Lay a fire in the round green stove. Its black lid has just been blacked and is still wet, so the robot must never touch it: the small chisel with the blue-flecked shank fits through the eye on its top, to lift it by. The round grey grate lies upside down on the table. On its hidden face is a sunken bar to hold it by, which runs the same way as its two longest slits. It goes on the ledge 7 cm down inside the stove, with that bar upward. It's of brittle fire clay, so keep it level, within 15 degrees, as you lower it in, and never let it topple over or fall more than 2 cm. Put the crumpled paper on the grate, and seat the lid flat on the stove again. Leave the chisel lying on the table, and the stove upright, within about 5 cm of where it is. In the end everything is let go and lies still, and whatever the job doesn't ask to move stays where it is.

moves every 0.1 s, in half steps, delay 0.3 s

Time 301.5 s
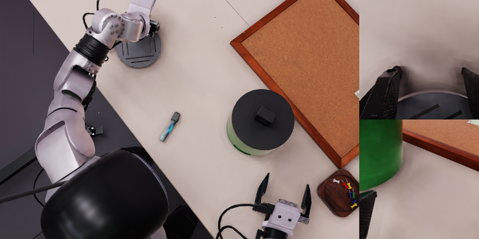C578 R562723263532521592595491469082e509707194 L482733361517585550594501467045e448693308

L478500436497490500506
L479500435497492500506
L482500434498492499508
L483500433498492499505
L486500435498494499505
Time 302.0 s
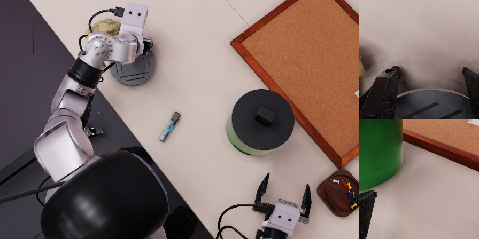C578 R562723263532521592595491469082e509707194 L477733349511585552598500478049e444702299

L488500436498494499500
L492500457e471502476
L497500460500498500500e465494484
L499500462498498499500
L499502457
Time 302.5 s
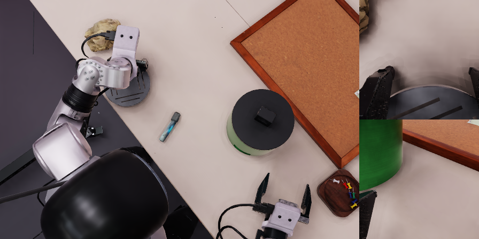C578 R562723263532521592595491469082e509707194 L473733336508585552599501484057e440707289

L501502471
L502502474498498499500e475490497
L498502476e474488498
L497504473
L498504476
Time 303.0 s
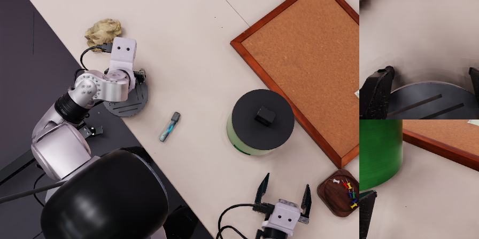C578 R562723263532521592595491469082e509707194 L472732330507585553599501486057e434705286

L495504476
L494504478499498502500
L494504481e479486502
L495504486
L497506490
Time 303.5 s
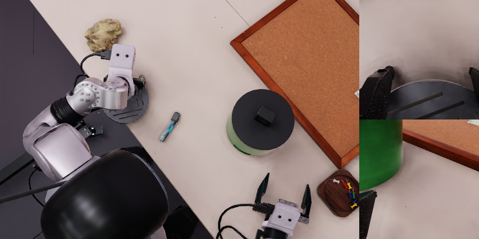C578 R562723263532521592595491469082e509707194 L471732325507585552599500487057e430703285

L498506493
L496504495
L496504495
L496504495
L496504495
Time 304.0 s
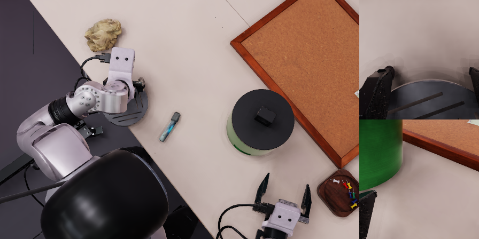C578 R562723263532521592595491469082e509707194 L471732324506585553599500488057e428702286

L496504495
L496504495
L496504495
L498504496
L500504497
L500504497
L498504499
L498492499
L500482500
L504460495499502494500
L506444489500504490500
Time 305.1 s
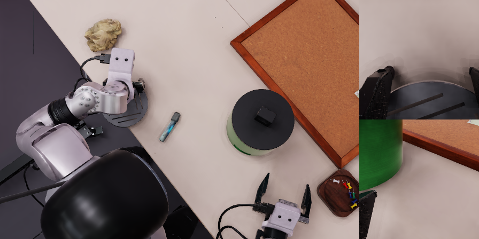C578 R562723263532521592595491469082e509707194 L471732324506585553599501488057e427701286

L494450468509522474500e430424483
L485462449517538460500
L480464446529548447496
L491456458541554441500
L490458460534544433495e477404353
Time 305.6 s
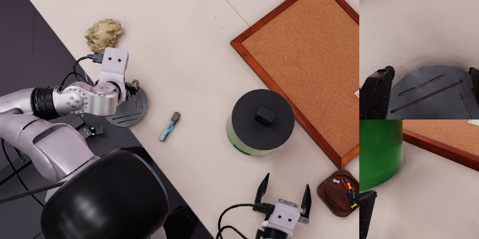C578 R562723263532521592595491469082e509707194 L467726319514585551598496480057e418687289

L488466459520534425500e505442389
L474488461495516429500
L463500465478502432500
L460506470466492432500
L453510473459486435500
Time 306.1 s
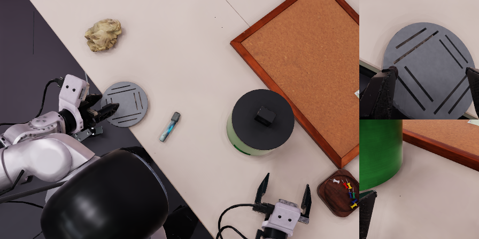C578 R562723263532521592595491469082e509707194 L461721306568554550574452452052e406668258

L456516475456484435500
L458524476453484436500
L468536486456484445500
L476546492457484454500
L484542495467488468500
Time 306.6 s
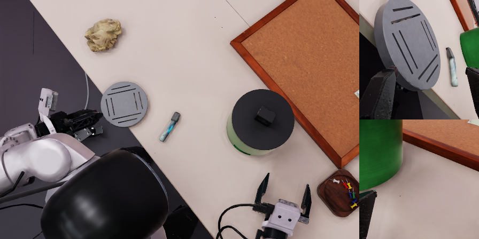C578 R562723263532521592595491469082e509707194 L455723300587525543538411475052e407672257

L484536495474490478500
L484522495484494491500e511522496
L485512497491494498500e506510489
L487504498
L488502499
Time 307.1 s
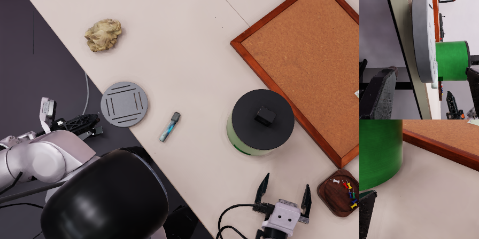C578 R562723263532521592595491469082e509707194 L454730299589511544514401497052e409682262

L490504497
L490504497
L490504497
L490502497
L490502497
L493502500
L494502501
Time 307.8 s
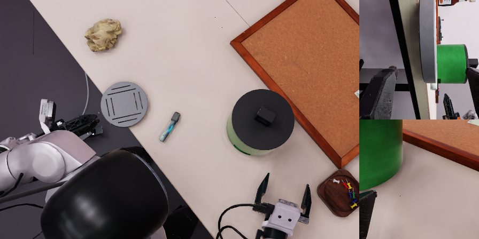C578 R562723263532521592595491469082e509707194 L454731299588511545513401499052e410684261

L493502500
L493502500
L493502500
L494502501
L494502501
L496502499
L496502499
L496500499
L496500499
L496502499
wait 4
R470498507496494502500
R441496516493488502500
R425494521490484503500
R422496525490484503500
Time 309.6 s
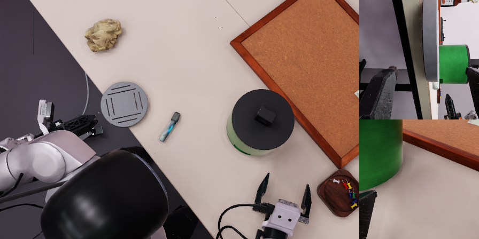C578 R562723263532521592595491469082e508707194 L453731299588512546514401499052e410683261

R418498524490484503500
R421500523490484503500
R418502527490482503500
R417504528490482503500
R418506527492484504500
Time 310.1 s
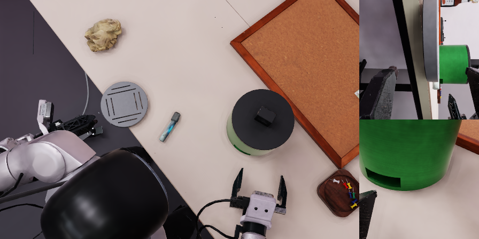C578 R544721267520528594598493482082e504706191 L453731299588512546514401499052e410683261

R419508529492482504500
R417508531492482504500
R419508532492482504500
R419506535493480502500
R420508538492478501500
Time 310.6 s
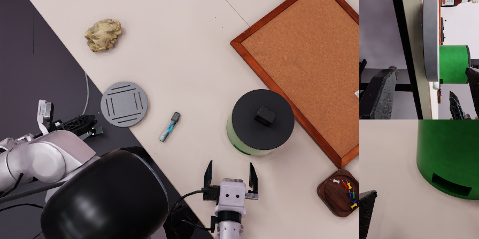C578 R527722273507534594600495495082e501707191 L453731299588512546514401499052e410683261

R420508538490480503500
R420508538490478503500
R421508539490478503500
R427508538490478503500
R447510525492486504500
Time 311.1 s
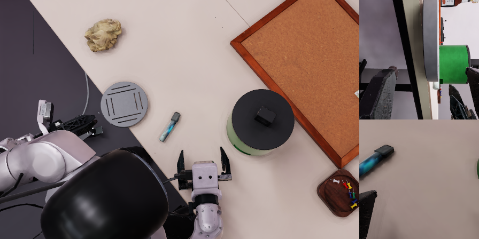C578 R511723281492539592599497510082e502709197 L453731299588512546514401499052e410683261

R456512520492488501500
R461508519494488501500
R462506521494488501500
R465506517494490501500
R470504513494492501500
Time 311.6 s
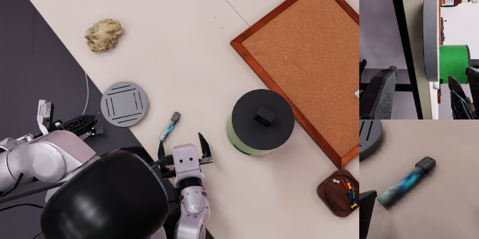C578 R502724287483542589598498520082e503711204 L453731299588512546514401499052e410683261

R474504511497492500500
R477502511497492500500
R479502512497492500500
R478500513497494500500
R478502509
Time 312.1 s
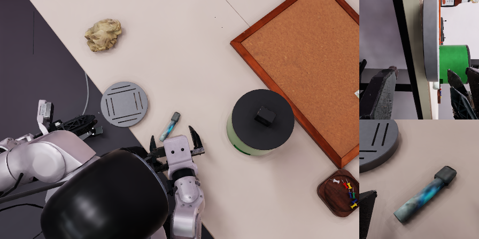C578 R497725290477545586597500526082e504712209 L453731299588512546514401499052e410683261

R484500505
R490500503
R492498504
R492498504
R492498504
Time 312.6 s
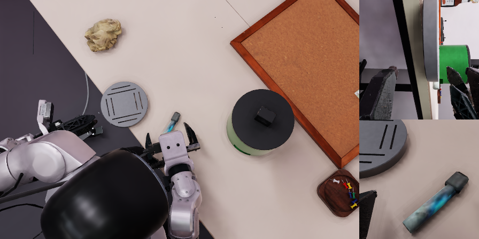C578 R494725292475546585596501528082e504712211 L453731299588512546514401499052e410683261

R493498502
R493498502
R493496502
R493496502
R493496502
R492496504
R492496504
R493498502
R496498502
R496498502
R496498502
R496498502
